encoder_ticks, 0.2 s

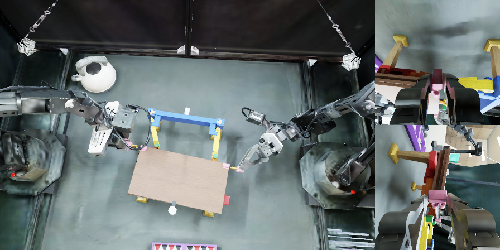R joints -46 12 67 -82 -84 96, -9 -167 129, -59 80 -10, -13 3 99, 26. L joints 22 -17 47 -36 41 51, 40 157 130, -21 -50 -84, 98 -15 -16, 14. Camera -184 -12 924, 35 0 -94, 4 -100 1
1526,2187,2806,1115,1096,3143,26,2302,1852,2584,1642,2517,2630,14

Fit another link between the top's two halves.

1522,2185,2806,1116,1094,3136,0,2302,1852,2584,1642,2517,2630,0
